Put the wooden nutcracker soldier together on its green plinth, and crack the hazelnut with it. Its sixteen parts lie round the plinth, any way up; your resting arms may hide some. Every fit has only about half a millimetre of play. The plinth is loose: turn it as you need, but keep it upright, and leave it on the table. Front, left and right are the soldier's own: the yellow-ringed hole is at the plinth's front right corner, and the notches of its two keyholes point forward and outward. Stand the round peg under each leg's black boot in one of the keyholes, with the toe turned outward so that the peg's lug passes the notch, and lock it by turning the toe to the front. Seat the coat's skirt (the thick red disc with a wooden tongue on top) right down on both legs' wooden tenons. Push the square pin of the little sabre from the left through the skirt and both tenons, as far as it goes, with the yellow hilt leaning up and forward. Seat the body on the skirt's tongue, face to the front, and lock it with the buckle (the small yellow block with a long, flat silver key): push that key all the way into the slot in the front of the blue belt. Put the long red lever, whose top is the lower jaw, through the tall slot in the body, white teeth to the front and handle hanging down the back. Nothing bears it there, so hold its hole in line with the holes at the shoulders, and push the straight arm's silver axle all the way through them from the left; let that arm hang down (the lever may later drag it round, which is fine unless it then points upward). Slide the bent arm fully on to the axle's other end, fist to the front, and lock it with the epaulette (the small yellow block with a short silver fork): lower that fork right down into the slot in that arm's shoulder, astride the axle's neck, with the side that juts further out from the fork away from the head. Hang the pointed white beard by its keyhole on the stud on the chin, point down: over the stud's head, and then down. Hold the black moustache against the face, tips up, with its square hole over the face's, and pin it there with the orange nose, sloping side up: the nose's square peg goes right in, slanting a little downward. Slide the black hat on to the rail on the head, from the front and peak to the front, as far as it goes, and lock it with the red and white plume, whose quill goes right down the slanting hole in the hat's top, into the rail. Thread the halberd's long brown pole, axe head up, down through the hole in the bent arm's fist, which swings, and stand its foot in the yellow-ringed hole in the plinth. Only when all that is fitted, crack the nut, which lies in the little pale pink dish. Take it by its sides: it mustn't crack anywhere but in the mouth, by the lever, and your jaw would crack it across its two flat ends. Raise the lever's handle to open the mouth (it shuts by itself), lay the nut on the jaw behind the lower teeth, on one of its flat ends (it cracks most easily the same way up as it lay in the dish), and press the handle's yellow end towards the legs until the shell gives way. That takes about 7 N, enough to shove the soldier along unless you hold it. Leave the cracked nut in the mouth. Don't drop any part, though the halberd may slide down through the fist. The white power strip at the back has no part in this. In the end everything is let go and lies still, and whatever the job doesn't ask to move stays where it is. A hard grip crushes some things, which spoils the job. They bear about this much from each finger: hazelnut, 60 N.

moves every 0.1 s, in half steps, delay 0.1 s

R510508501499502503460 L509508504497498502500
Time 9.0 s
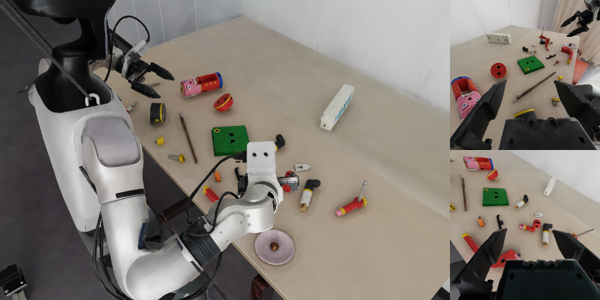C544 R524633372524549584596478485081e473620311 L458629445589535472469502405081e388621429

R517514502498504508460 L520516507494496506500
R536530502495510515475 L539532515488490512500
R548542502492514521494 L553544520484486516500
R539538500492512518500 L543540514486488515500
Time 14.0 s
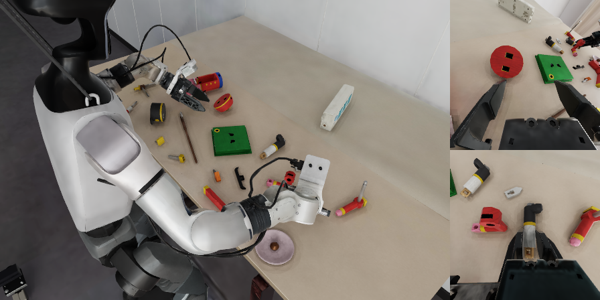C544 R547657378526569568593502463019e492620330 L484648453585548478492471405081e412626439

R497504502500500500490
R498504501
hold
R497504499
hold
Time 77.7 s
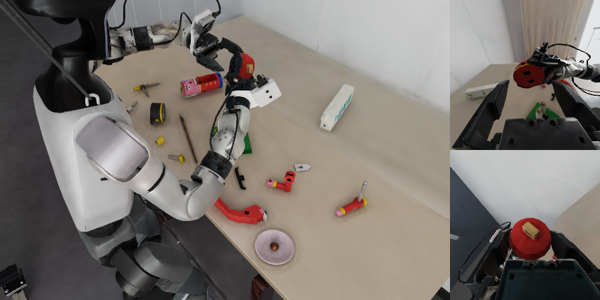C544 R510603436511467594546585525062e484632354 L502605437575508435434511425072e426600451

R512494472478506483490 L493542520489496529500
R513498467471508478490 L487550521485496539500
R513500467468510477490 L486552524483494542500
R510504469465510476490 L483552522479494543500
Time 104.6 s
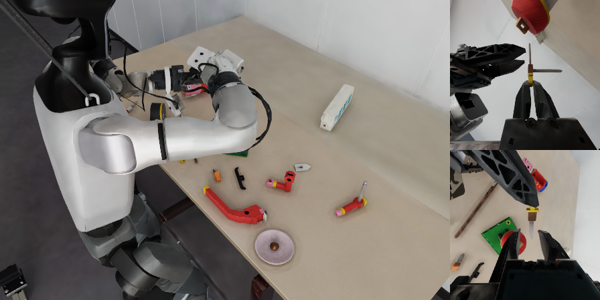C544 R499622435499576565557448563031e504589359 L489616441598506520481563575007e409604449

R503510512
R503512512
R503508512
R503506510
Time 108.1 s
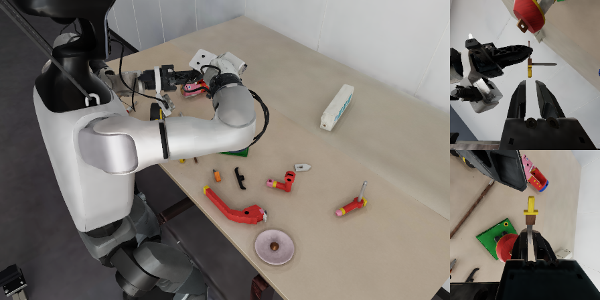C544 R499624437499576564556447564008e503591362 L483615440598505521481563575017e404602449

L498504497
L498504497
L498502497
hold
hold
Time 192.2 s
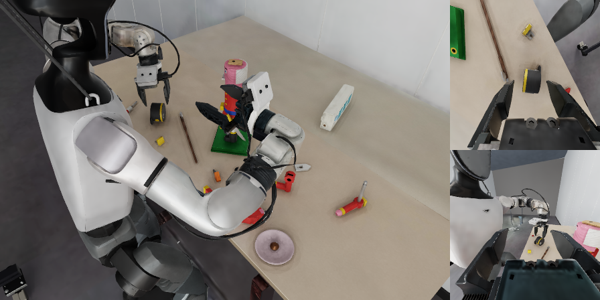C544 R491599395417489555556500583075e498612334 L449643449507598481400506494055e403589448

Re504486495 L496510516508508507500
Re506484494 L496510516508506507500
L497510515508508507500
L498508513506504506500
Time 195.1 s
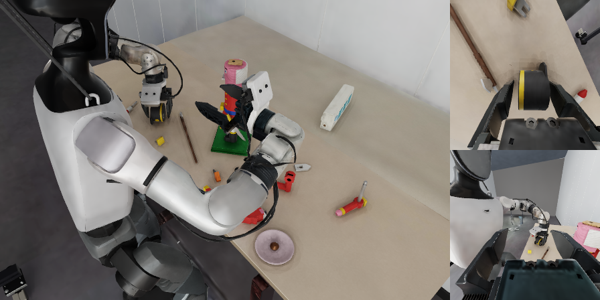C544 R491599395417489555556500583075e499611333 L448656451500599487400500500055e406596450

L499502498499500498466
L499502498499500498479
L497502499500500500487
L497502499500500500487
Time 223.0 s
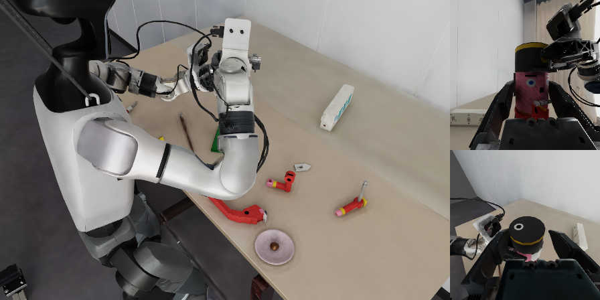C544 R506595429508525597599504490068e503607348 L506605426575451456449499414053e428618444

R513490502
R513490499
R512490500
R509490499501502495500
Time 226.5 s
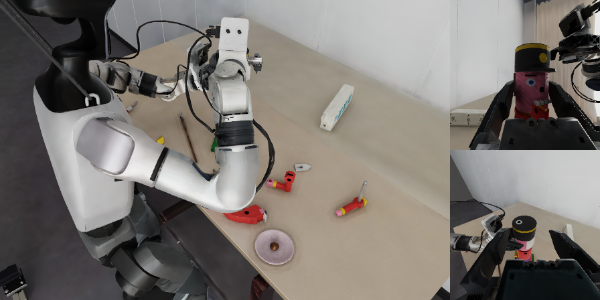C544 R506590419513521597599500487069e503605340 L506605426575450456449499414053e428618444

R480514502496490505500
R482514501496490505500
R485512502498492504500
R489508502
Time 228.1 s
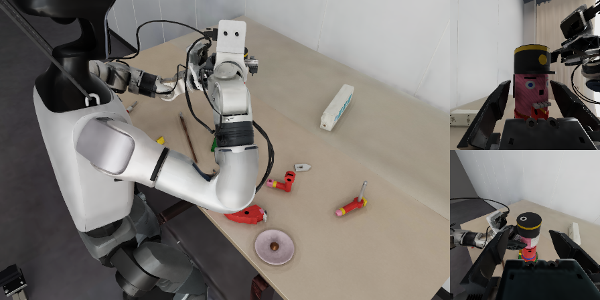C544 R504591419508523597600502491069e503606340 L506605426575450457449499414067e428618444

hold
hold
L497504502
L491506505
L479512512
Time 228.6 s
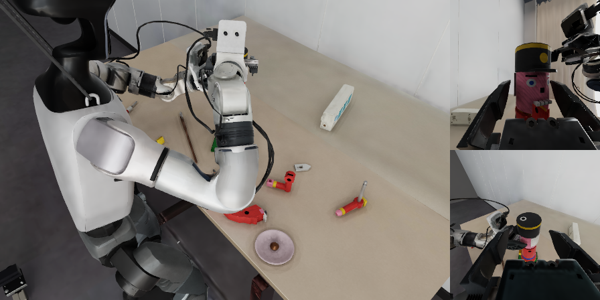C544 R504591419508523597600502491069e503606340 L505606426575451456449499414067e427618444

L470516520
L475512517
L479508512
L479508512
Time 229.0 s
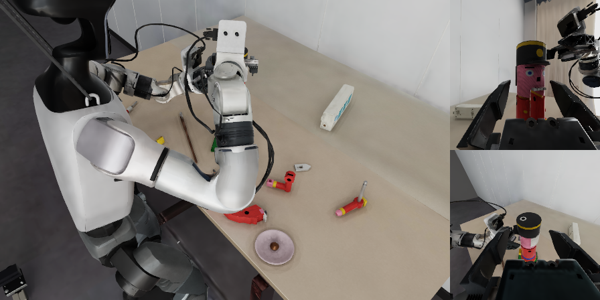C544 R504591419508523597600502491069e503606340 L501608429575450456449499414067e424619444

L479512515
L482510513
L488506512
L488506512
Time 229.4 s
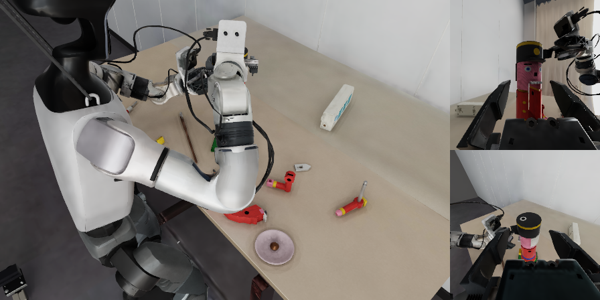C544 R504591419508523597600502491069e503606340 L498610430575450456449499414067e422620444

L488508512
L486508513
L490506511
L492504507
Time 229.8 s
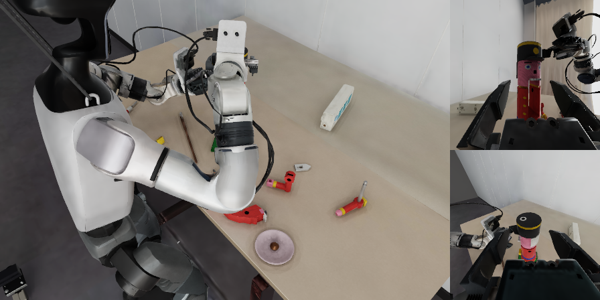C544 R504591419508523597600502491069e503606340 L496611432575450456449499414067e421620444

L496502505
L498502504
hold
hold
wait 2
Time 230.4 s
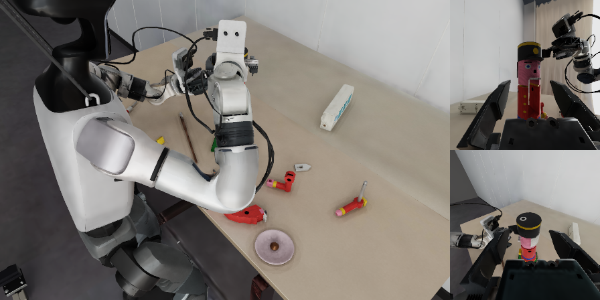C544 R504591419508523597600502491069e503606340 L495612432575450456449499414067e421620444

hold
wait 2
R496502498498498497500 L495502499499498505466
R493502492496494493500 L488506495496496509467
R485506486490486487500 L477514488495492519479
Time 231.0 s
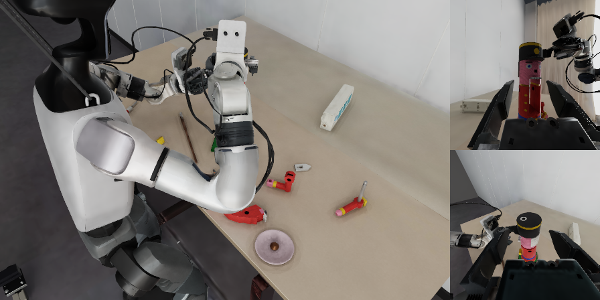C544 R503591419507524597600501492069e503605339 L494612433577452459452497413038e417619444

R478510478485478483500 L470520480492488526500
R472508472482472478500 L462526483490484531500
R468506470480470474500 L459530482487482533500
R468506472478472478500 L457534490485478534500
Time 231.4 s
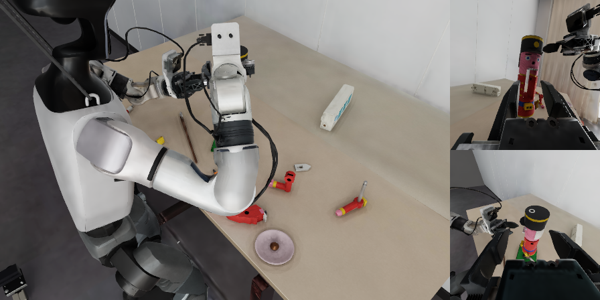C544 R499594415497532595599492506069e503602337 L488616433588464469462485409034e409614445

R470508473477474481500 L457536493485478534500
R478510478481482488500 L456538500486476531500
R487512482485488490500 L455538506486476531500
R492508491493494495500 L452542509486474531500
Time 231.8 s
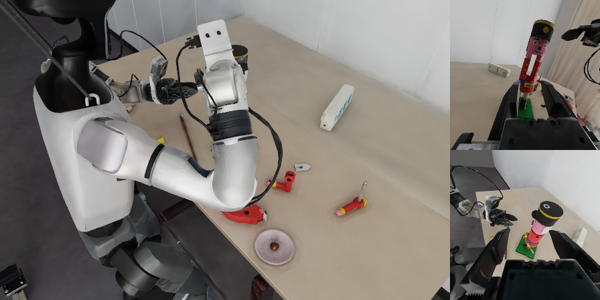C544 R495594411487544589596483522069e503597335 L480623434598483487482471406034e399607445

R498502497 L450542513487474533500
L448542514488474530500
L447542517488472530500
L446542518488470530500
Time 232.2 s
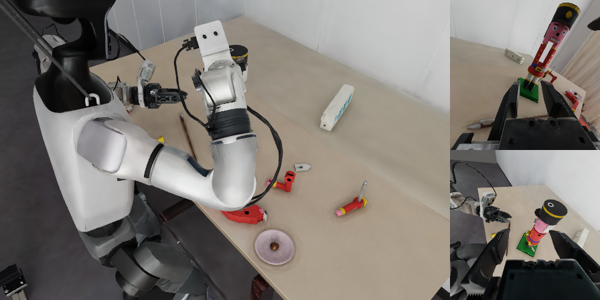C544 R494595410486546588595482525069e503596334 L471631438600503505506463407034e394600444

L442542520487470533500
L439540519487470533500
L438540520489470532500
L434542522488466530500
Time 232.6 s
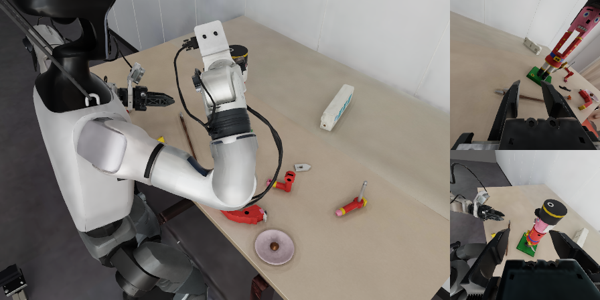C544 R494595410486546588595482524069e503596334 L461637442595522523531462413034e392594443

L431540521489466532500
L430536520489466532500
L429534518489468532500
L427534517489466532500
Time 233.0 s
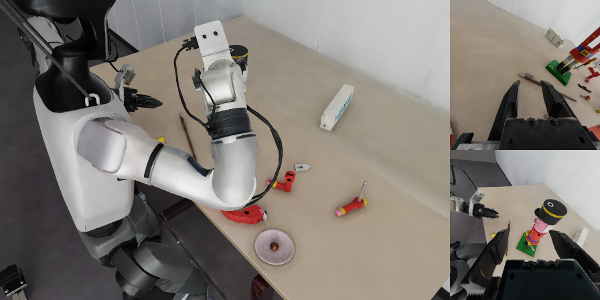C544 R494595410486546588595482524069e503596334 L451642447582540540554465424034e391589443

L423532519490464534500
L423530515489462532500
L420528514489462532500
L443520505491476524500
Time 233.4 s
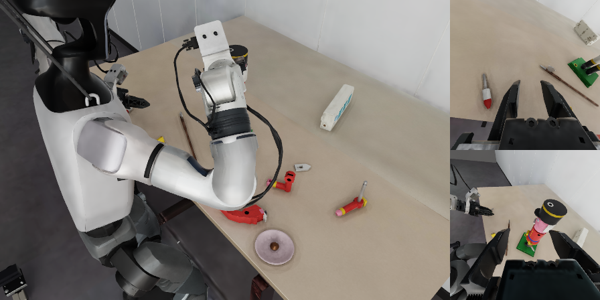C544 R494595410486546588595482524069e503596334 L440646451564555554575473439034e392585442

L446516503493478523500
L445516502493476523500
L443518501493474523500
L449516500492478521500
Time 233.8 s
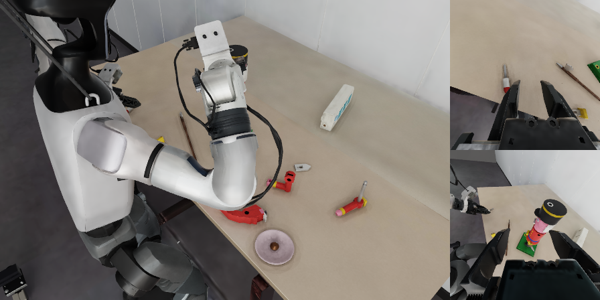C544 R494595410487546588595482524069e503596334 L433647453549563560585481451034e393583442

L455514498492482518500
L460512495494484517500
L465512495495486515500
L466510494495488515500
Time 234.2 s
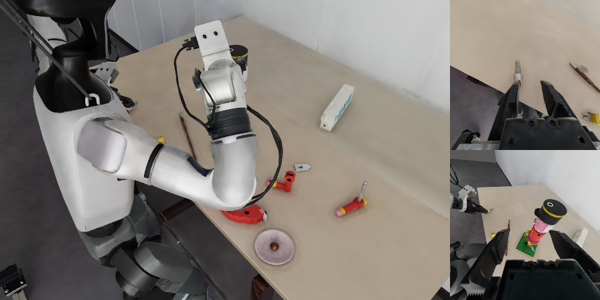C544 R494595410487546588595482524069e503596334 L428648455538567564591486460034e394582442

L473510493495492512500
L471510494495492512500
L469510495494492513500
L471510494494492513500
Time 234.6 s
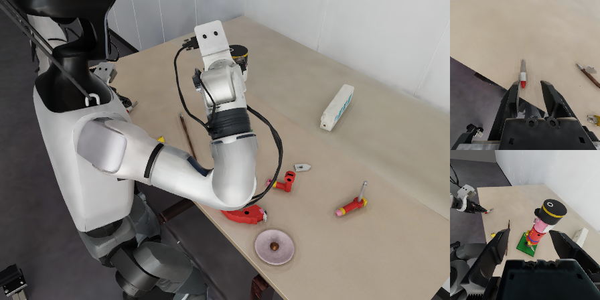C544 R494595410487546588595482524069e503596334 L425649455532569565593490465034e394581442

L477510493494494510500
L482510489495498507500
L485508490496498505500
L486508492496498505500
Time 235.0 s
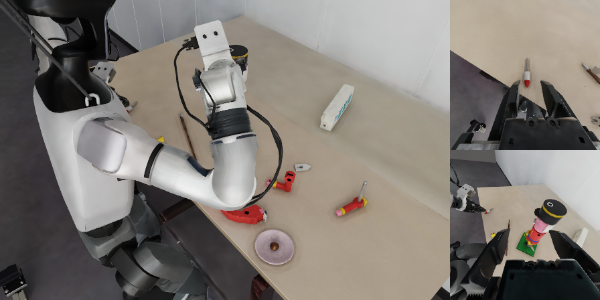C544 R494595410487546588595482524069e503596334 L424649455529570565594492467034e394581442

L485508490496498505500
L491506492
L494504494
hold
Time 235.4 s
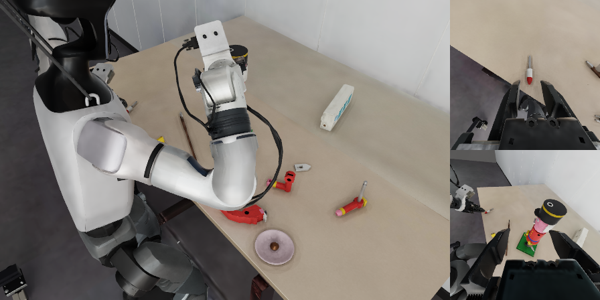C544 R494595410487546588595482524069e503596334 L423649455527571565594493468034e394581442

hold
hold
hold
L504508507500502500500
L507514512503502501500
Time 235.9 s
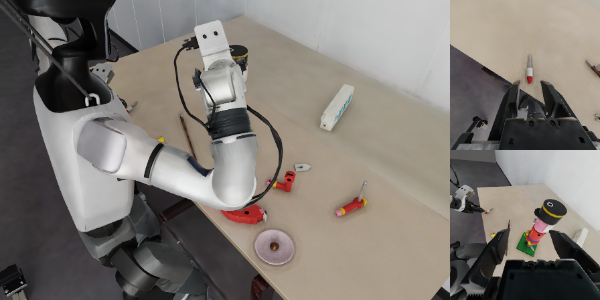C544 R494595410487546588595482524069e503596334 L422650454527572564594493468034e394581442

L510522522
L511522523504502500500
L508522525
L506514518
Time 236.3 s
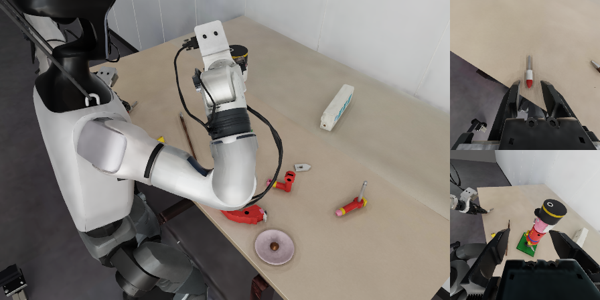C544 R494595410487546588595482524069e503596334 L424654457528571565594493467034e393585442

L505510516
L506508515
L509510516
L507510517
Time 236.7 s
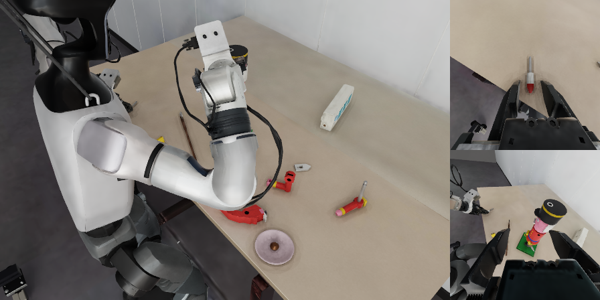C544 R494595410487546588595482524069e503596334 L425656459528571565594493467034e392586443

L506508515
L506506515
L505504513
L503500510
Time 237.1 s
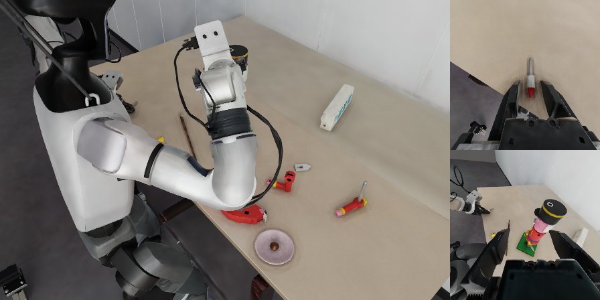C544 R494595410487546588595482524069e503596334 L425658460528571565594493466034e392588443

L504498507502500499466
L503498505502500499466
L503498505502500499480
L503498505502500499489
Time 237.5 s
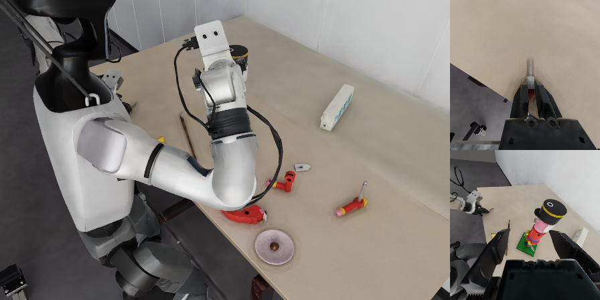C544 R494595410487546588595482524069e503596334 L425658461528571565594494467011e392588443

L505498504502500499489
L504498502502500499489
L502498503
hold
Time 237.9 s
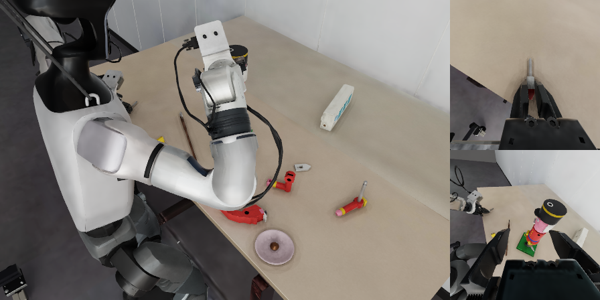C544 R494595410487546588595482524069e503596334 L426658461528571565594493466011e392588443

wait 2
L501494502
L500490500
L502478499
L501470497
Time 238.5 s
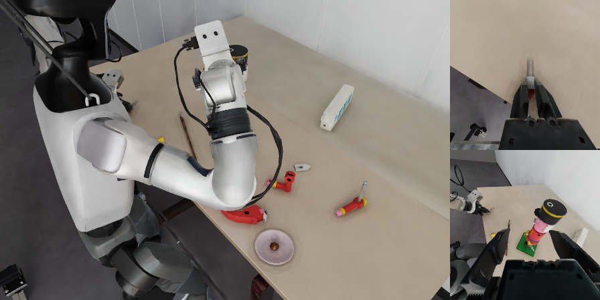C544 R494595410487546588595482524069e503596334 L426657461528570566594494466011e392587443

L501464495502502496490
L505466493505506493490
L515466489511516487490
L524466486516524484490
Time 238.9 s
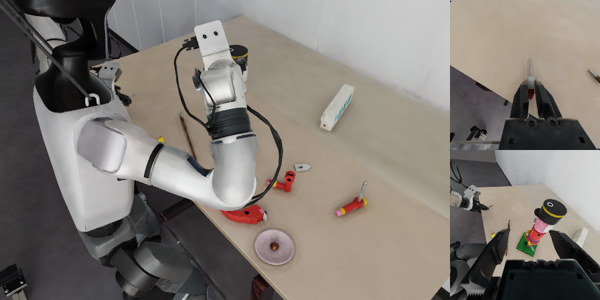C544 R494595410487546588595482524069e503596334 L427650461532567567593493463011e394582442

L529466486523530480490
L529466486527532479490
L530468485527532479490
L529468483528532481490
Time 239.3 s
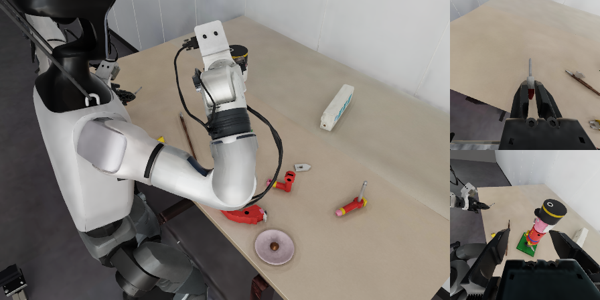C544 R494595410487546588595482524069e503596334 L431645459551553568584489447011e393584442

L528470484530532480490
L527468482531532482490
L529466483531532482490
L529468483532530484490
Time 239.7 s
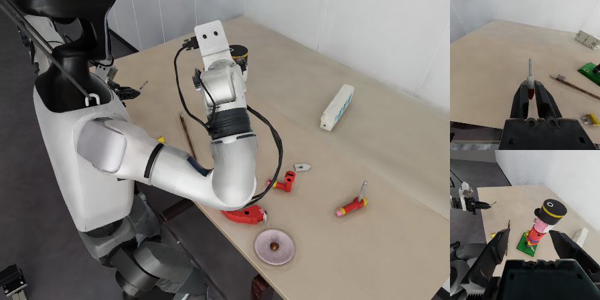C544 R494595410487546588595482524069e503596334 L436640457568533565571491430011e391588442

L528470484532530484490
L529468483535530484490
L528468484537530483490
L528470484537528483490
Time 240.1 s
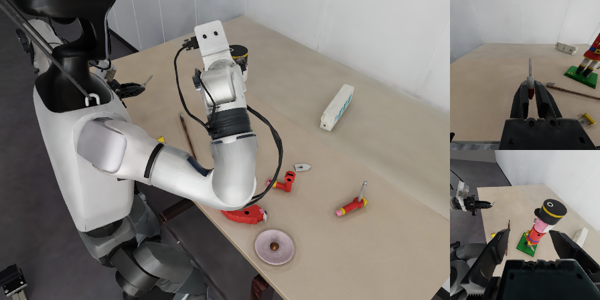C544 R494595410487546588595482524069e503596334 L442634454583511555555501417011e390592442

L528470484538526485490
L528470484539526487490
L528470484539524487490
L526470485539524487490
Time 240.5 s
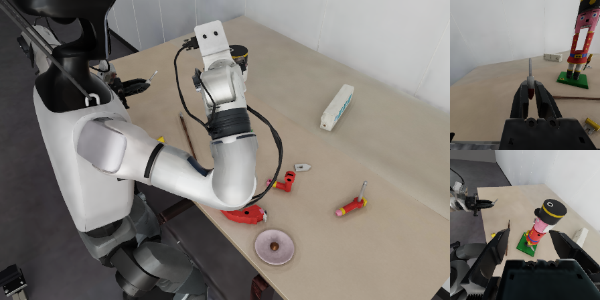C544 R494595410487546588595482524069e503596334 L446629452591491541542517411011e389595442

L526470485540522486490
L526470485540522486490
L526472485540520486490
L525472488540520486490e498520497
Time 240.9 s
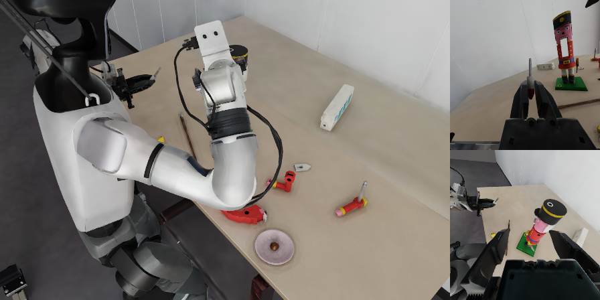C544 R494595410487546588595482524069e503596334 L451624449594475524532535412011e390598442

L525472488540518486490e498520497
L526468489542518485490
L527466487544518484490
L525470488544518484490
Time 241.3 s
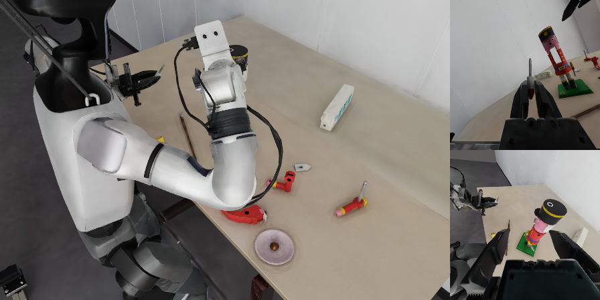C544 R494595410487546588595482524069e503596334 L455620448593464508527550418011e390601442

L523472489542516485490
L523470489542514485490
L523470489542514485490
L525470488544514484490
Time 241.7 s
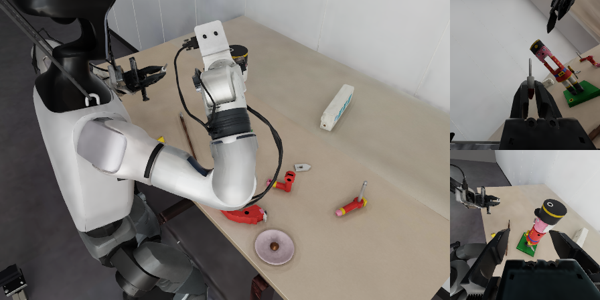C544 R494595410487546588595482524069e503596334 L460615445589456485523570432011e393603443

L516480495528508488490
L507488500513502495490
L502492503
L502492503
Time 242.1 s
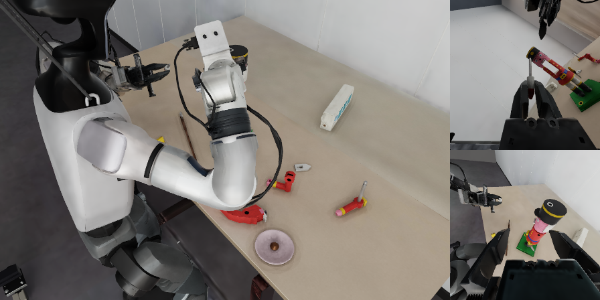C544 R494595410487546588595482524069e503596334 L462614444586456476523577440011e394604444

L500490504
L500490504
L500492504
L502494503
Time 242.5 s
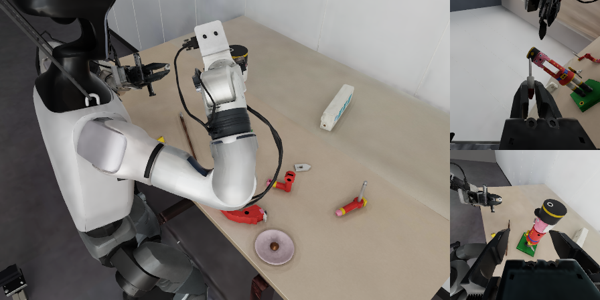C544 R494595410487546588595482524069e503596334 L462613444586455476524577441011e394604444

L502496503
hold
hold
hold
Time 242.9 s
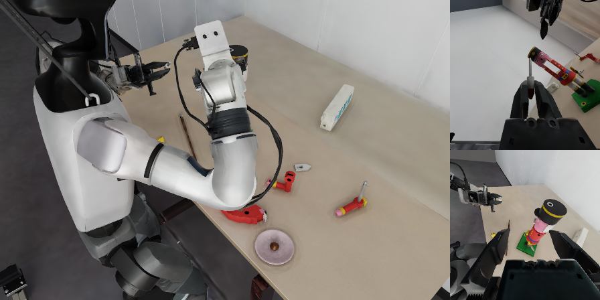C544 R494595410487546588595482524069e503596334 L462613445586455477525577441011e395605444

L509490495515506494490
L517482490530510487490
L521480485541514487490
L520482483541514487490
L520482483543512486490
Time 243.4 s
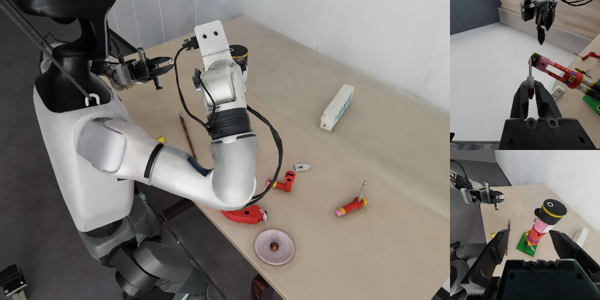C544 R494595410487546588595482524069e503596334 L466608443580453462528585456011e399605445

L521484485543512486490
L521482488543510486490
L521482488543510486490
L521482488543510486490
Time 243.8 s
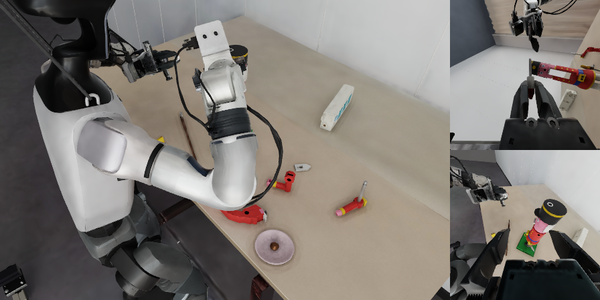C544 R494595410487546588595482524069e503596334 L471604441572459445534591477011e404605448

L522482487542510485490
L521484488542510485490
L522484490542508485490
L522484490543508486490
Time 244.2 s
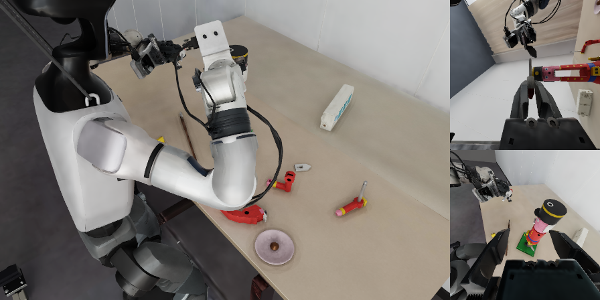C544 R494595410487546588595482524069e503596334 L475599439564468430543590498011e410604450

L522482490543508486490
L523484489543508486490
L524486490543506486490
L524486490542506485490
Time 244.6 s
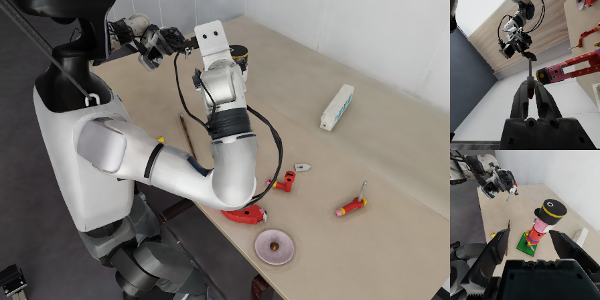C544 R494595410487546588595482524069e503596334 L479595437559480421551585517011e415600451

L524486490542506485490
L524486490545506485490
L524486490545506485490
L524486490545506485490
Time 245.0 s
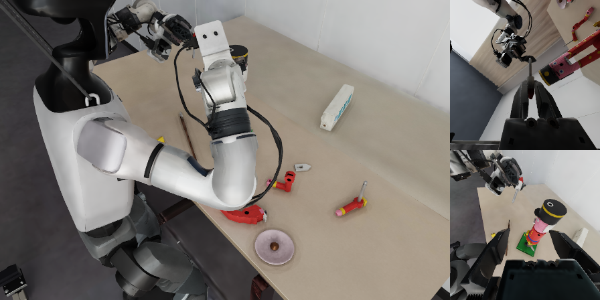C544 R494595410487546588595482524069e503596334 L483589435554498416561570538011e421595452

L526488489543504486490
L525486492546504487490
L525484492545504485490e520452495
L527484491545502485490e517450493
